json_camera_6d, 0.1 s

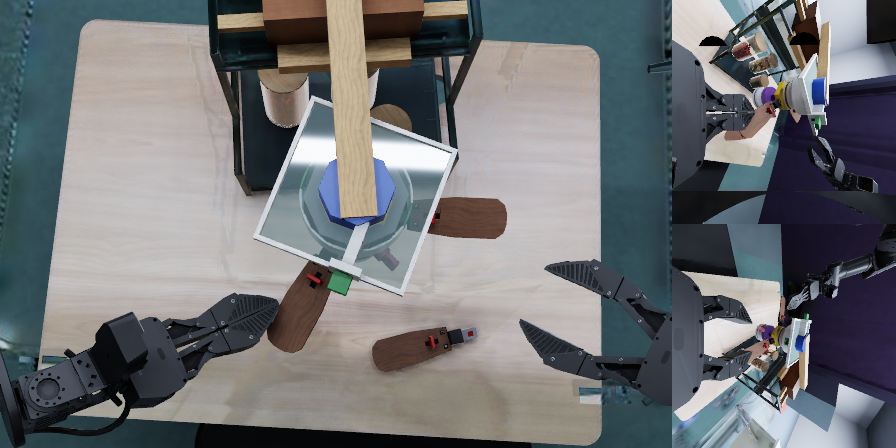R 213 77 859, -75 -37 54, 43 -90 -3, 56. L -79 96 928, 78 -32 53, 47 87 -16, 0. Camera 1206, 0 -20 -98
{"right": {"position": [0.213, 0.077, 0.859], "rotation": [-0.500, -0.208, -0.841, 0.425, -0.905, -0.030], "gripper": 0.056}, "left": {"position": [-0.079, 0.096, 0.928], "rotation": [0.404, -0.376, -0.834, 0.469, 0.868, -0.164], "gripper": 0.000}}

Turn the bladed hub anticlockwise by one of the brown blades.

{"right": {"position": [0.213, 0.077, 0.859], "rotation": [-0.500, -0.207, -0.841, 0.425, -0.905, -0.029], "gripper": 0.056}, "left": {"position": [-0.058, 0.113, 0.925], "rotation": [0.395, -0.390, -0.831, 0.480, 0.860, -0.176], "gripper": 0.000}}
